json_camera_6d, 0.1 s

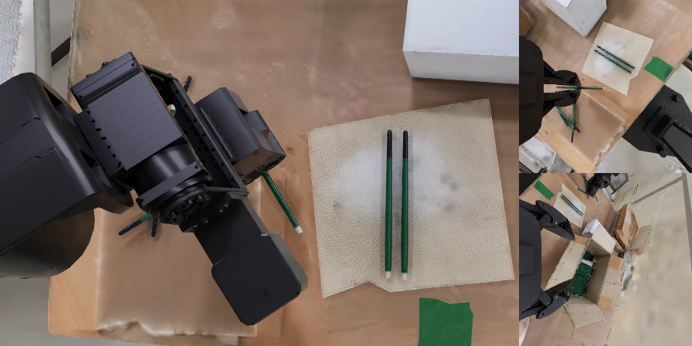R 367 -23 368, -9 -67 74, 90 -37 -23, 92. L -1 -6 687, 28 8 96, -81 55 19, 5. Camera 698, -30 -11 -95
{"right": {"position": [0.367, -0.023, 0.368], "rotation": [-0.432, -0.643, -0.632, 0.898, -0.374, -0.233], "gripper": 0.092}, "left": {"position": [-0.001, -0.006, 0.687], "rotation": [0.510, 0.832, -0.216, -0.814, 0.548, 0.190], "gripper": 0.005}}

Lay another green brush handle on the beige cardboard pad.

{"right": {"position": [0.367, -0.023, 0.368], "rotation": [-0.432, -0.643, -0.632, 0.898, -0.374, -0.233], "gripper": 0.092}, "left": {"position": [0.029, 0.002, 0.675], "rotation": [0.367, 0.911, -0.190, -0.886, 0.404, 0.228], "gripper": 0.000}}
